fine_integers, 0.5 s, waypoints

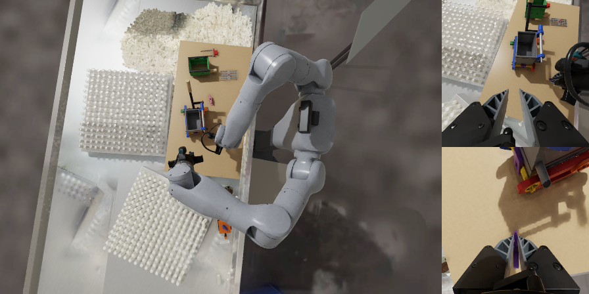R 351 77 117, 15 -2 -99, -22 -98 -1, 4. L 486 161 256, 13 -41 -90, -96 -28 -2, 19. Camera 334 175 1167, 1 -7 -100, -99 -10 0
35135,7749,11652,31085,-3469,2330,440,48559,16146,25578,22657,-17080,5292,1892

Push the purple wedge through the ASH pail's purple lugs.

40717,2286,21652,31258,-12200,-191,0,48605,16215,25586,22664,-17064,5306,2000
